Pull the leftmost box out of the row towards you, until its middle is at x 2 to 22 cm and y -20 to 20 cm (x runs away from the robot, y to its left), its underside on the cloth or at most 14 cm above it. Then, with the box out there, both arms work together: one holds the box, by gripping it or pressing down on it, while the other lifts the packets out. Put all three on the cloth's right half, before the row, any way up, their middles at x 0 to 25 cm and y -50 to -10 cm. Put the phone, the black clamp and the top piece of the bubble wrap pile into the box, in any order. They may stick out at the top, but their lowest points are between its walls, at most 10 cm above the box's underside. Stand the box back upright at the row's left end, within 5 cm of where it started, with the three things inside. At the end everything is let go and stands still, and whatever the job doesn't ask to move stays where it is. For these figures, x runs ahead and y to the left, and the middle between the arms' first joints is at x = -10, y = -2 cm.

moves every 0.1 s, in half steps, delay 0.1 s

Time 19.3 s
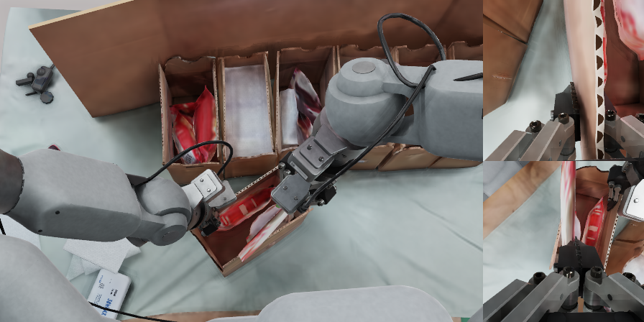C575 R520735294475594478426496567000e621634293 L487791300522597514554500416005e413647288

R604542500495484510500
R602562500495488510500
R598570502495490510500
R592574501497494512500
R590578507499498512500
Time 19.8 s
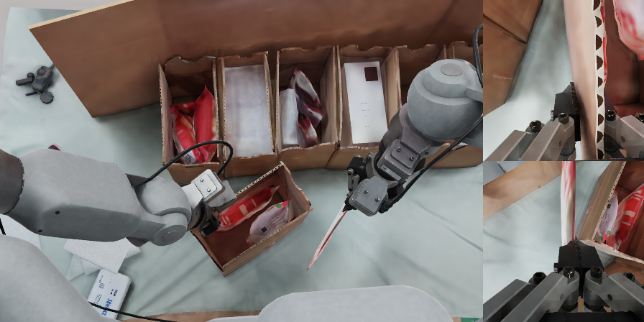C575 R546748294471591472417490556000e642647277 L487791300522597514554500416005e413647288

R584582504507506515500
R582586506513512515500
R567580495516518518500
R553574493520524518500
R533562489522526518500
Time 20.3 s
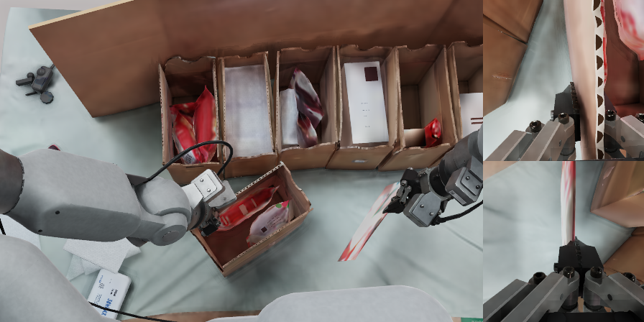C575 R566768297457589487425473560000e657667250 L487791300522597514554500416005e413647288

R523554488523528516500
R513544489523528516500
R509540489523528514500
R505536488523528514500
R503536486523528514500
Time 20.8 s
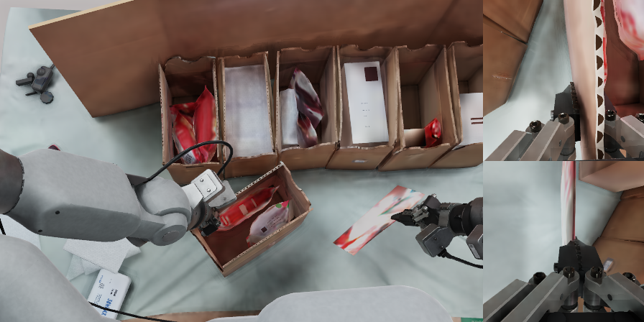C575 R572781297446582519446449567000e656687211 L487791300522597514554500416005e413647288

R505536486523530514500
R504536484521530514500
R504538484521528514500
R507540487521530512500
R509548487521530512500
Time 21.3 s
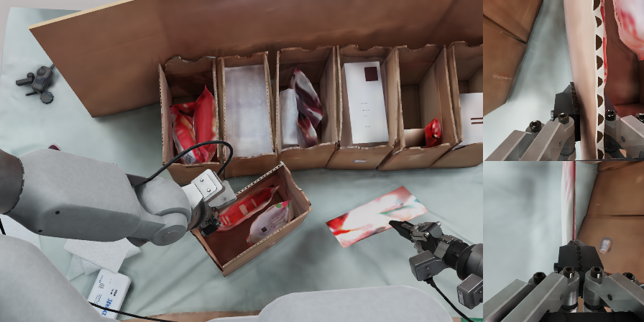C575 R574789296446567551470428563000e640697183 L487791300522597514554500416005e413647288

R509552487521530512500
R509558489515524510500
R507558491511516507500
R506546497506508505500
R504538496
